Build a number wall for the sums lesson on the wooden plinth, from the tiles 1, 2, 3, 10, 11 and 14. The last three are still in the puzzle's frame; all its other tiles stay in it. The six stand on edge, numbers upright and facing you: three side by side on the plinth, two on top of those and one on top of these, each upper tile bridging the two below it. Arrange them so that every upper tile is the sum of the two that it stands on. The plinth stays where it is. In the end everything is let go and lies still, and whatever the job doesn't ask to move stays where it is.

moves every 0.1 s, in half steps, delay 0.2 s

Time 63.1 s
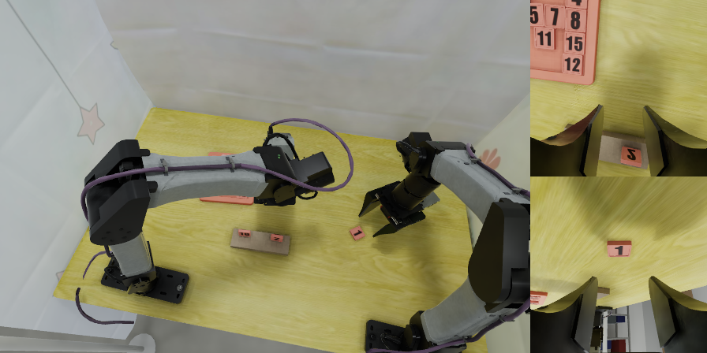C560 R568685322478597490543500410054 L508676339491581558600509503041

R489506488493504504500 L463510538437510500500
R491506484491502504500 L457512529434512499500
R493506485490502502500 L454512524434514495500
R493504487492500502500 L449512518433514491500
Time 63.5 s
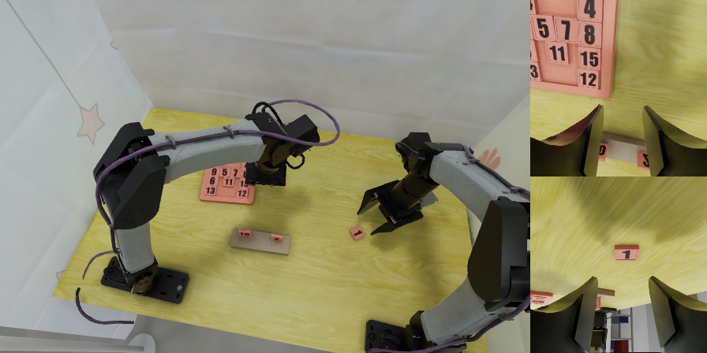C560 R568686324477597492542502409054 L501679349487592536599514501041

R496504489492500502500 L444514513433512489500
R498502490 L467504496449510488500
R500500490 L471502487453510487500
R500498492 L475500485456508484500
